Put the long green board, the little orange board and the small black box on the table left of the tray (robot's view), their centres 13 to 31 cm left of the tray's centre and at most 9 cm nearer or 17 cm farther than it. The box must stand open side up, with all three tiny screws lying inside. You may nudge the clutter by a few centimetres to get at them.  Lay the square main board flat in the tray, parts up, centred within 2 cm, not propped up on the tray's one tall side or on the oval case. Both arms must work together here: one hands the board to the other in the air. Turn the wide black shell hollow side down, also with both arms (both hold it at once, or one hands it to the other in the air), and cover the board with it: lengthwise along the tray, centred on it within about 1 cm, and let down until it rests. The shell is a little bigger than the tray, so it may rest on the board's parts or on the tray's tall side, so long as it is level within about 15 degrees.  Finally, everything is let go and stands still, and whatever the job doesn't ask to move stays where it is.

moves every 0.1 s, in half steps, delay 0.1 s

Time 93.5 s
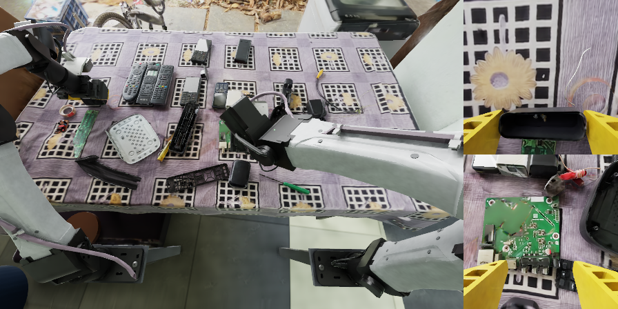C565 R516625319497582558600502502063 L382632363497595530600502504074

R506512495 L506510495499504494490
R505508496 L504510495
R503504500 L504508495
L501506498
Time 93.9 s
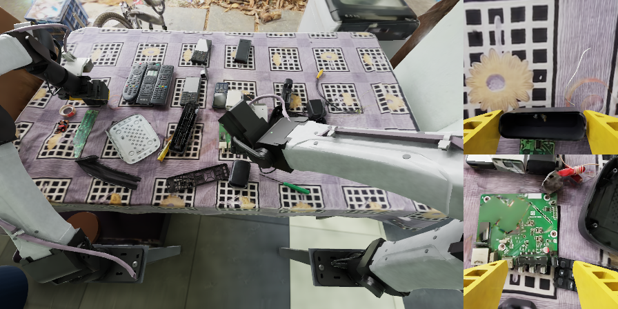C565 R516626319499582558600500502063 L383633363499595531600500502074

hold
hold
hold
R497522500500498503500 L501502498499500502522
R493542502502498504500 L501502498499500502522
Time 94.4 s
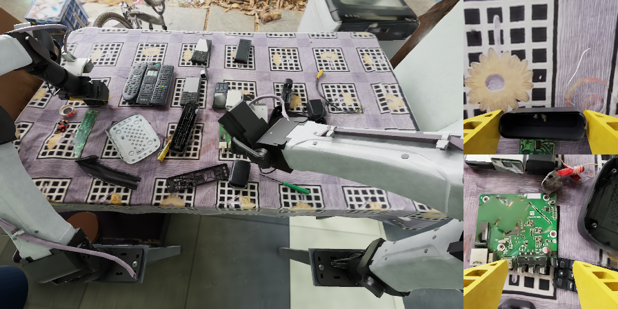C565 R516626319499581558600500502063 L383633363500595531600500502075

R496560499 L501502498499500502518
R501564496
R501540496 L499470502503500502500
R500516497 L500442503508500503500
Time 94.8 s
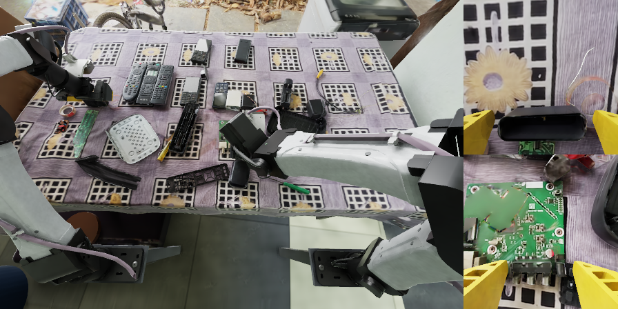C565 R516635319498581559600501501063 L383633363500595530600500502094

R497504498 L500416503510502503500
R497504498 L502390504514502505500
R497504498 L509380502516518505500
R497504498 L514374501519532504500
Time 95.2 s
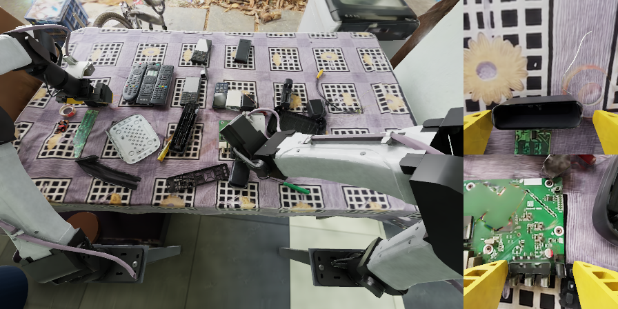C565 R516636319499580559600501501063 L384632360502596526600498501094

R497504498 L530388487519544504500
R497504498 L539406474516548505500
R497504498 L550426457515548504500
R497504498 L557440448510546503500
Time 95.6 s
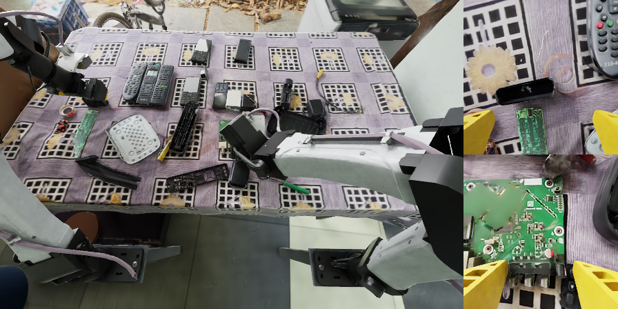C565 R516636319498580559600501501063 L389623356507595529598499482094

R497504498 L560448447510548503500
R497504498 L559448452513550502500
R498504499 L564448455513554502500
L565448457514556501500
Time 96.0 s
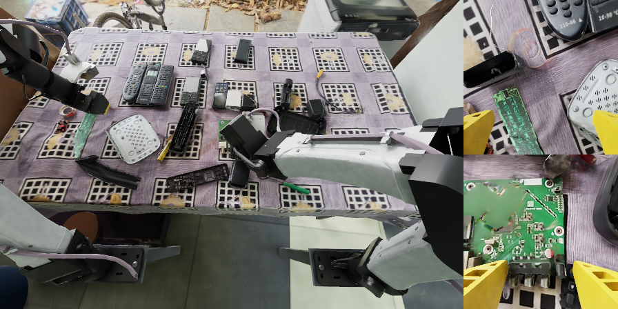C565 R516636319498580559600501501063 L396621345514596526592497461094

L563450460513554500500
L557454461510550500500
L550456467512542501500
L536460479512530501500
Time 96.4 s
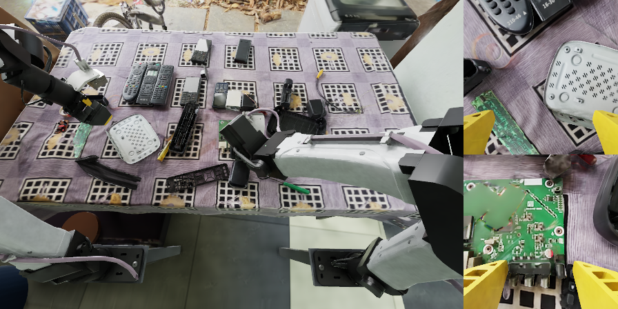C565 R516636319498580559600501501063 L403620338521595522580497440094

L533460482510524500500
L530460483510522500500
L532462481508520499500
L530460483508520499500
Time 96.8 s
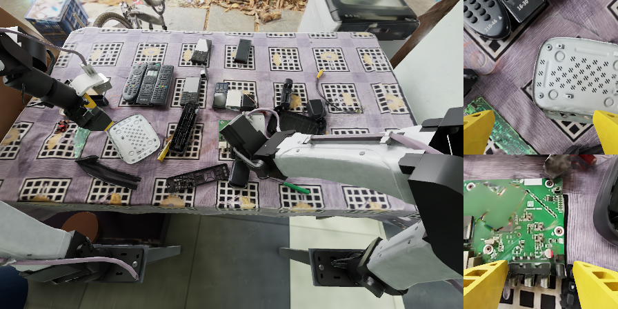C565 R516636319498580559600501501063 L407619335523595521572497431094

L529462484508518499500
L529462484508516499500
L528464483508516499500
L524462488508514499500
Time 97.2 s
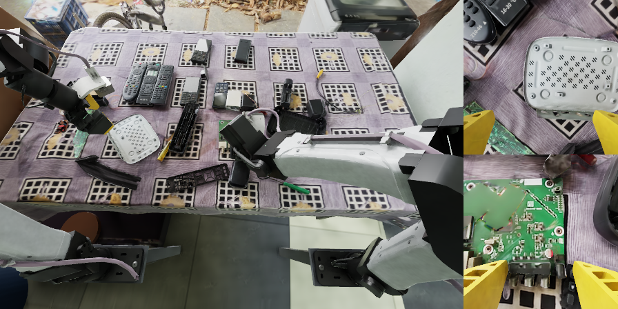C565 R516636319498580559600501501063 L409619333525595519567497426094

L519464492508510499500
L516464495508508499500
L515464496508506499500
L515464496508504499500
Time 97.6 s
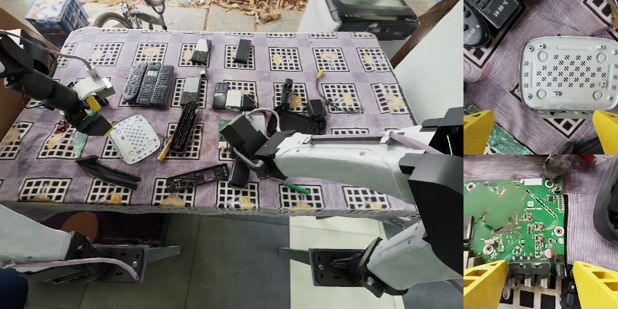C565 R516636319498580559600501501063 L410618332526595518564497423094

L515464496508504499500
L514470498507502500500
L508484499
L504498498
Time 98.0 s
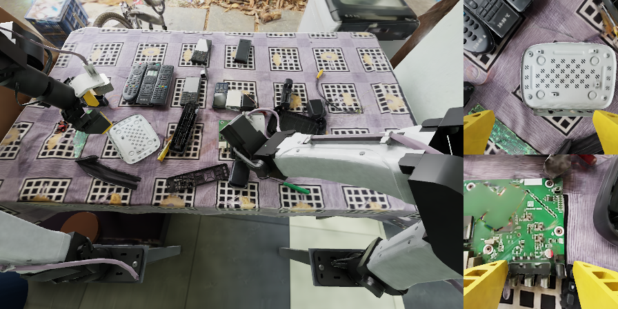C565 R516636319498580559600501501063 L412614332526594521563500422094

L500504497
hold
hold
hold
R500502497498498499460
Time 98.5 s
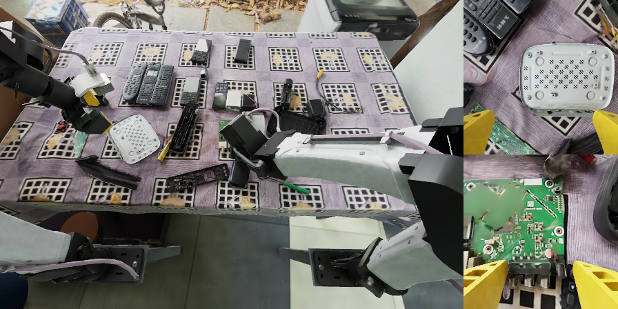C565 R516636319498580559600501501063 L412614332527594521563500422094

R500502497498498499460
R503500500500500500460
R503500500500500500460
R503500500501500498460
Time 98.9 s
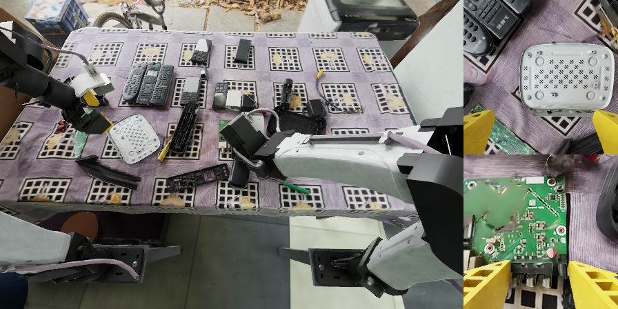C565 R515636319498581559600501502054 L412614332527594521563500422094

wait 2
R502488491
R500474483
R501474486
R499474492
R501476498
